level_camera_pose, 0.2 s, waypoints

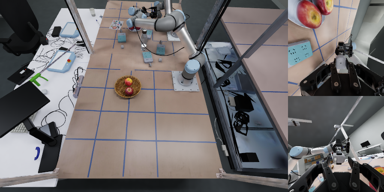R 78 820 1585, -54 -41 -73, -84 34 43, 68. L 67 815 1570, 55 45 71, -6 -82 57, 36. Camera 1024, 3 87 49, 100 -4 0
R520705646446459427416534543068 L517704643555545571494418557036

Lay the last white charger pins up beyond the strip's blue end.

R518699647445458428417535543068 L516699646555543572493417555000
